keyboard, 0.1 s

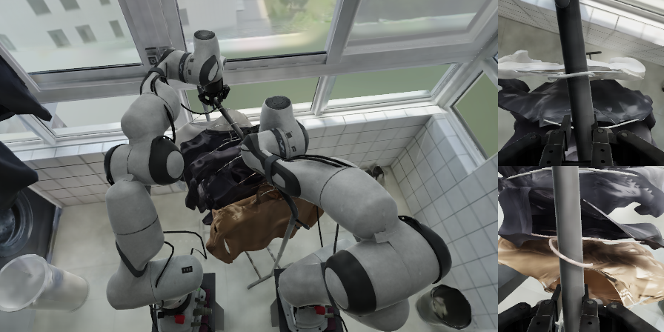R 64 927 516, -4 100 -6, 89 6 46, 24. L -142 941 854, 1 100 4, 90 -3 44, 25. Camera 2300, 0 86 51, 100 0 0

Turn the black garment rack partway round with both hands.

R> a10 f1 s5 e3 x24 L> d9 f1 w2 e3 x25
